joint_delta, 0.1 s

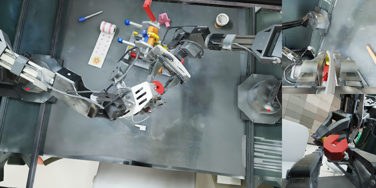R joints -21 22 19 108 100 -153, -53 -12 277, -86 38 34, 50 79 37, 42. L joints -22 1 3 42 50 -157, -93 -32 286, 25 -74 -62, -33 54 -77, 7. Camera -196 22 919, 19 1 -98, 9 -100 1

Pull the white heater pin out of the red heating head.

R497499503502496499458 L480513484496510494495
